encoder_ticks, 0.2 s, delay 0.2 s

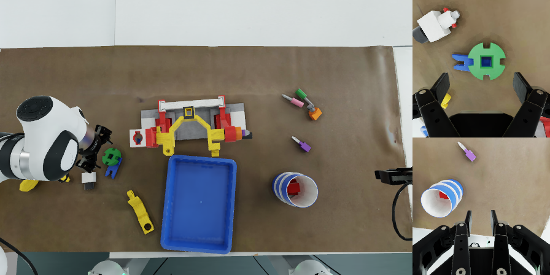R joints 13 -24 -17 -121 -3 97 -5, 431 -439 302, -2 6 -100, 9 -99 -6, 32. L joints -20 6 10 -120 -2 112 -77, 493 359 78, -24 1 -97, 92 -32 -24, 87. Camera 459 2 858, 12 0 -99, -1 -100 0
2202,1776,1856,673,2009,3152,1995,32,1818,2115,2161,683,2029,3325,1171,87

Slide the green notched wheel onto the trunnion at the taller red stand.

2186,1770,1870,673,1972,3152,1998,33,1815,2136,2160,693,2027,3337,1165,88
